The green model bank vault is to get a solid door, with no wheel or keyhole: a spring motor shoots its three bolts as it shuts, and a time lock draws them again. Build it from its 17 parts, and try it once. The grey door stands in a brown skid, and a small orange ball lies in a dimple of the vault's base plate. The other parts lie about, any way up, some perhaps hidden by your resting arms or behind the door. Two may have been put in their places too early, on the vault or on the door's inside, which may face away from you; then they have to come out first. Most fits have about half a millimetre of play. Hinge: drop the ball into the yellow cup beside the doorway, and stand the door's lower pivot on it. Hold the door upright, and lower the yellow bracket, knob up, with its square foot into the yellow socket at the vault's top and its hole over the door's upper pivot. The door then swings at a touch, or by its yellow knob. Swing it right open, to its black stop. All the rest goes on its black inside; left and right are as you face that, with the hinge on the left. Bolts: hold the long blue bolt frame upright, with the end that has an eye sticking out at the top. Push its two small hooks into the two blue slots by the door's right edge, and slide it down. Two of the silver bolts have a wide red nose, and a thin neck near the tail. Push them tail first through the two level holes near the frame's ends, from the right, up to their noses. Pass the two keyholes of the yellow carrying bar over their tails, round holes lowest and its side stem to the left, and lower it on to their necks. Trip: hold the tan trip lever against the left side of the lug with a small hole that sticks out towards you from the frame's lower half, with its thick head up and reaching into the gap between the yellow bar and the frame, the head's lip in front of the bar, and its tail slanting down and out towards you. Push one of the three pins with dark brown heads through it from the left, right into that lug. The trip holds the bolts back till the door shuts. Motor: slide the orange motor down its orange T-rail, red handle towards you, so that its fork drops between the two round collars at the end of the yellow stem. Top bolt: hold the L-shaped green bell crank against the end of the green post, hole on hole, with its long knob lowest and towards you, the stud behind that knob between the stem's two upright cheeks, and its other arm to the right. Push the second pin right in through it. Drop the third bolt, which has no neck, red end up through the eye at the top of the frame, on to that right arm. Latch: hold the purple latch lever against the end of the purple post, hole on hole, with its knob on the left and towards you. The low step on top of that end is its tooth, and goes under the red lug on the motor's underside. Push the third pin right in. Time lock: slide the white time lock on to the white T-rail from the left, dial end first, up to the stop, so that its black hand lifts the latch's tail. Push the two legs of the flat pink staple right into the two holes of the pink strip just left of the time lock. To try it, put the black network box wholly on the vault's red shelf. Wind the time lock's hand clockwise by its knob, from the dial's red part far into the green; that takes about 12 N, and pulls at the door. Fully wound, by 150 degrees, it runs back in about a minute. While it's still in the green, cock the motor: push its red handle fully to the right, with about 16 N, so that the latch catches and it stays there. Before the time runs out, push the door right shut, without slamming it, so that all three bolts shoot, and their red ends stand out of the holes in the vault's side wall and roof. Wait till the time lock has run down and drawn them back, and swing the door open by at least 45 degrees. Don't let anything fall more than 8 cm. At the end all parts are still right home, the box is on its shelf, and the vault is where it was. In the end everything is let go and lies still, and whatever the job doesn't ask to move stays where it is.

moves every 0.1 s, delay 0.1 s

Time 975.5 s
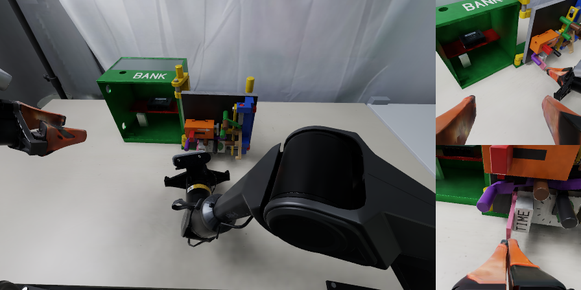C544 R486611348488535593599500513000 L430562329549556567581500441070

R500501498
R500501498
R500501498
R500501498
R500501498
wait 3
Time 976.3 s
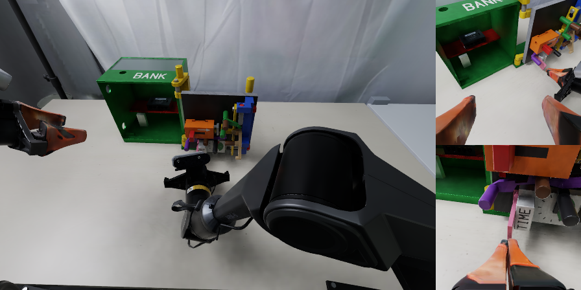C544 R486611348487536593599500514000 L430562329549556567581500441070

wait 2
R499500501
R499500503
R500500505
R500499506
R500498508
R500497508
R500496508
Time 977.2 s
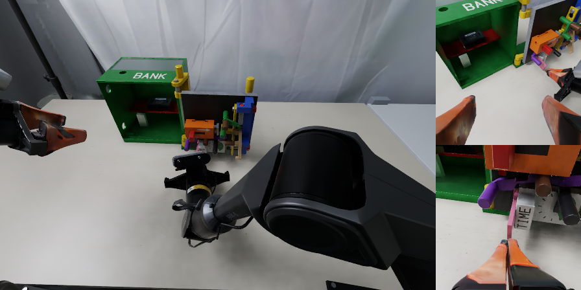C544 R486612348487536592599500514000 L430562329549556567581500441070

R502493510502501501500
R505490513504503501500
R507488515505504501500
R508486515506504501500
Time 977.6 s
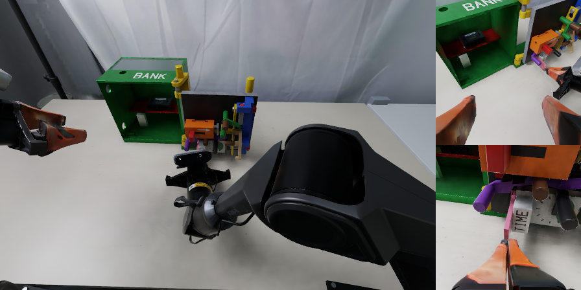C544 R487611350488535593599500513000 L430562329549556567581500441070

R507488513505504501500
R505489511504503501500
R503491508503502501500
R502493507503502501500
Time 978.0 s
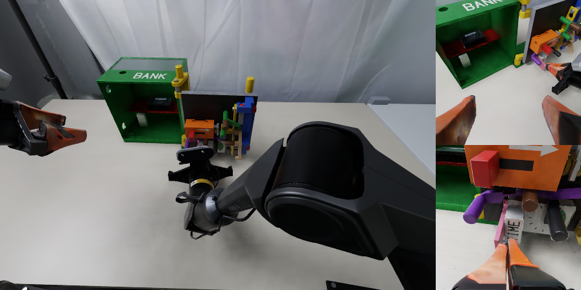C544 R489609352490533594599500510000 L430562329549556567581500441070

R501493506503502501500
R501492506503502501500
R501493506
R501494506
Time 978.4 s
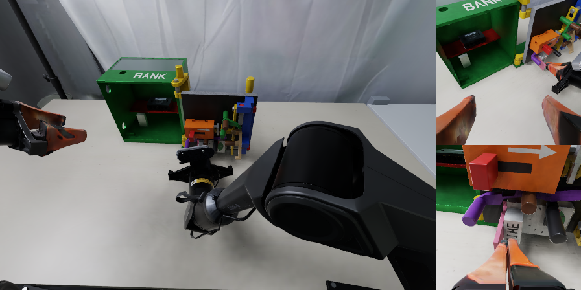C544 R489609352491532594599500510000 L430562329549556567581500441070

R501494506
R501494505
R501495505
R502495505
R502495505
R501495505
R501495505
R501495505
R501495505
R500499499500500500500
R499505491498498499500
R499506491498498499500
R499505488
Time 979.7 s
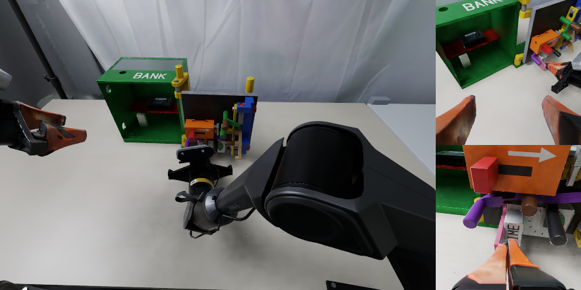C544 R489609352491532594599499510000 L430562329549556567581500441070

R498503485
R497504486498502499514
R497505488497505500507
R498503493498505500500
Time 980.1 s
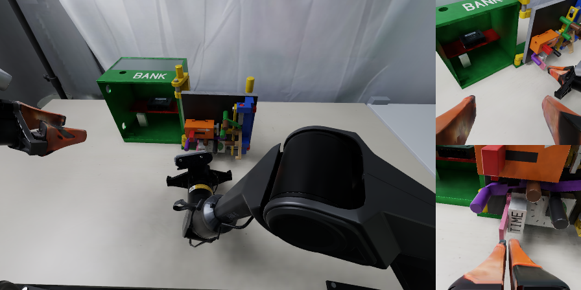C544 R487611347491535593600499510008 L430562329549556567581500441070

R497503498499505499506
R497504502499506498509
R495505503498506498505
R497503502499504499500
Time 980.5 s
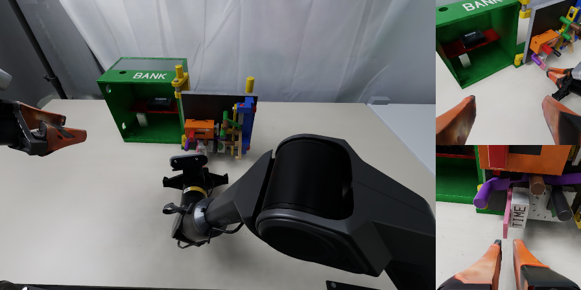C544 R486612347496536593600498505013 L430562329549556567581500441070

R498503501499504499509
R497503501499504499509
R497503500499503499505
R498502499
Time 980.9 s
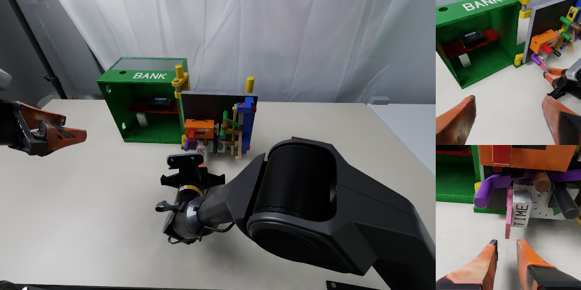C544 R486613348501537593600497500021 L430562329549556567581500441070

hold
hold
hold
hold
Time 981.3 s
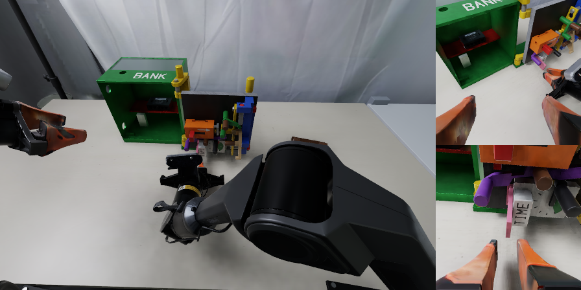C544 R485613348502537593600497499021 L430562329549556567581500441070

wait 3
R502498506
R503497511
R503497512501501500500
R502497513
R501497512
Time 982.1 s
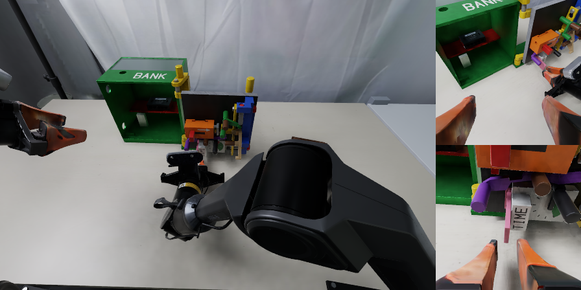C544 R486612350503537593600497498021 L430562329549556567581500441070

R501497512500500501500
R501498512
R501498511
R500499511
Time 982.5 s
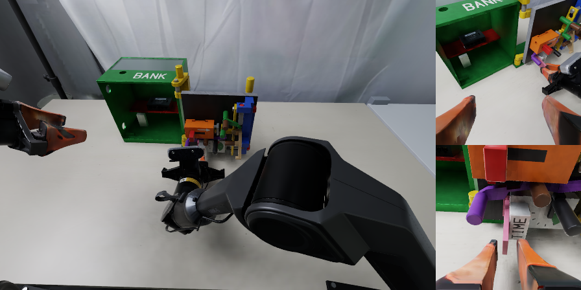C544 R487611353504536593600497496021 L430562329549556567581500441070

R500500508
R499500506500499500490
R499501504500500500490
R499501503500499500494
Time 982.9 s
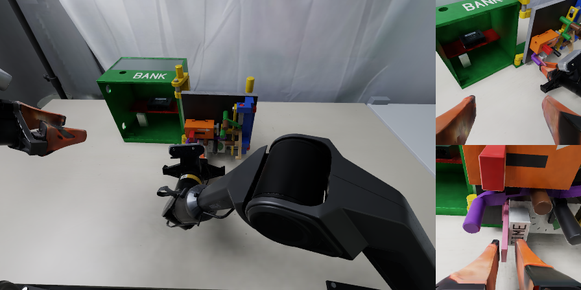C544 R487611355504536593600497496015 L430562329549556567581500441070

R500500503
R501500502
R501500502
R501500502499500500488
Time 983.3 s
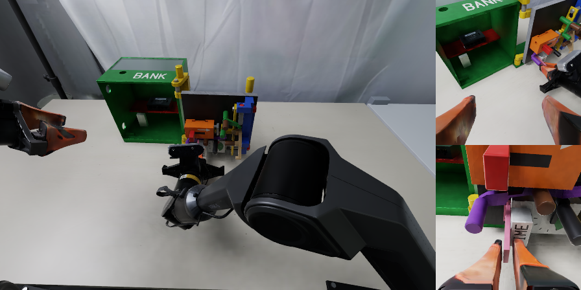C544 R486611355504536593600497497012 L430562329549556567581500441070

R501500502499500500488
R501500502
R501500502
R501500502
R501500502
R501501502
R501501502
R501500502
R501500502
R501501502
hold
R501500502
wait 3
R501501502
hold
R500499501498499500496
R499498500495500502496
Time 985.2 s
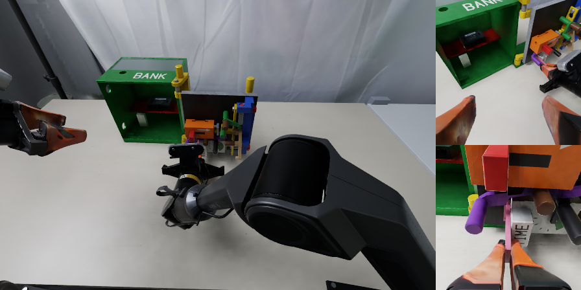C544 R486611355504537593600498496004 L430562329549556567581500441070

R499497500493500502496
R499496500493500503496
R499497500493500503496
R498497499494500504496
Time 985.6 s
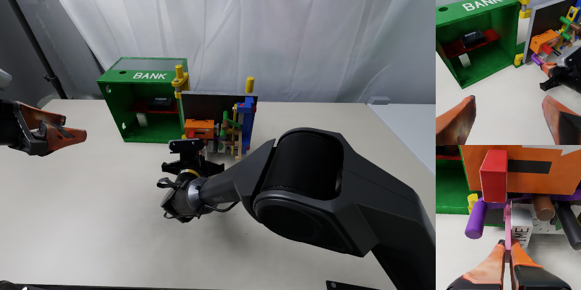C544 R486610355503544590600499497005 L430562329549556567581500441070

R500496501496501503496
R502496502499502502496
R502496502
R504495503501502502496
